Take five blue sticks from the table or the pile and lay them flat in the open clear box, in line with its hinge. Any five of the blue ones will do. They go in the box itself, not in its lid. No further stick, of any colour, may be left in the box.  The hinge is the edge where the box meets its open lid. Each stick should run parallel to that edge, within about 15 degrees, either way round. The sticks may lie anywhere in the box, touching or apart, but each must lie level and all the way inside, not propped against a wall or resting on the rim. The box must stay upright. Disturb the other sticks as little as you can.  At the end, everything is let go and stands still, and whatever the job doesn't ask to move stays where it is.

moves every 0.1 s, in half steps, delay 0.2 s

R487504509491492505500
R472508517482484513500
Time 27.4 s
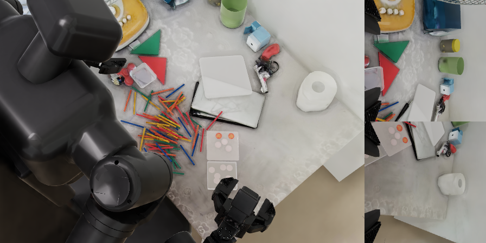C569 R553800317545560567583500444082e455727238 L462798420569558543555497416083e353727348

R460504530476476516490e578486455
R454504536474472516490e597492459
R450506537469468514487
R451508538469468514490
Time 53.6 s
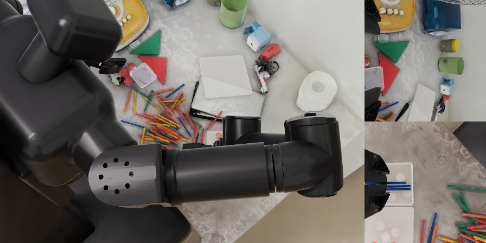C569 R536822330496600500502500600003e560681300 L462798420569558543555497416083e353727348

R498514504e502522490
R498516504e502524487
R497516503
R498514504
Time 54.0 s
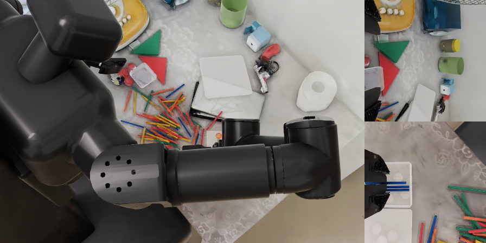C569 R535825330496600500502500600003e560684300 L462798420569558543555497416083e353727348

R500514503
R500508503500500500514
R500504503500500500507
R500500506
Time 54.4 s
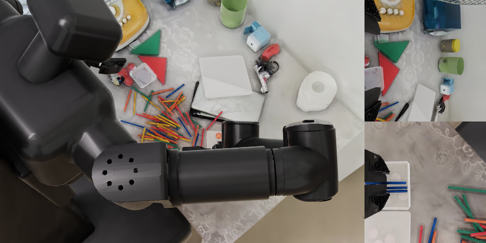C569 R535828330496600500502500600004e560687300 L462798420569558543555497416083e353727348

R498500504
R497500503
R498500504
hold
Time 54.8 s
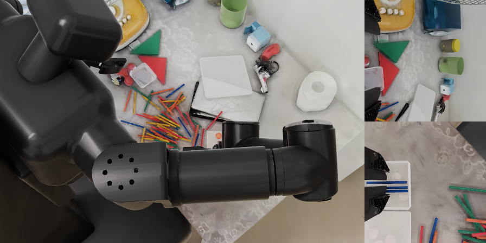C569 R535828330496600500502500600009e560687300 L462798420569558543555497416083e353727348

hold
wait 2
R500484500
R500466500
R492448515500496500500
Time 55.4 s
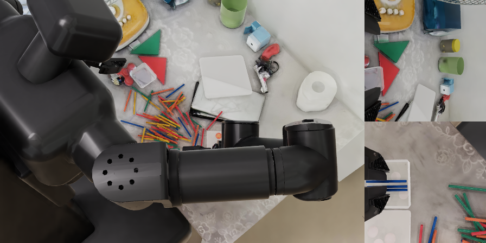C569 R535828330496600500502500600009e560687300 L462798420569558543555497416083e353727348

R486442529500492500500
R475456565501482499500e497482527
R465472593503476497500e493500555
R456482607504472499500
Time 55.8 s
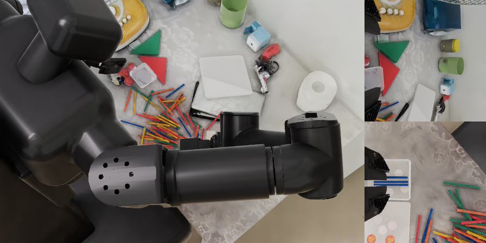C569 R533818335496600499498501600009e560680301 L462798420569558543555497416083e353727348

R459484604501472499500
R460490603501474499500
R460496605501474499500
R460500603501474499500
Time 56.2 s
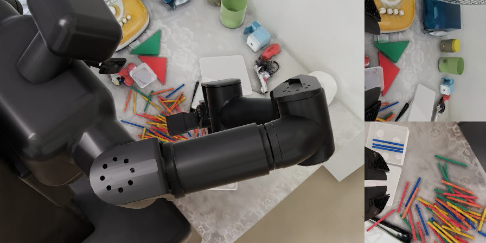C569 R526815352497600499480501598009e557680314 L462798420569558543555497416083e353727348

R461502607501474499500e471530561
R462506604501474499505e470540554
R460510605503476500505
R462516601503476500505
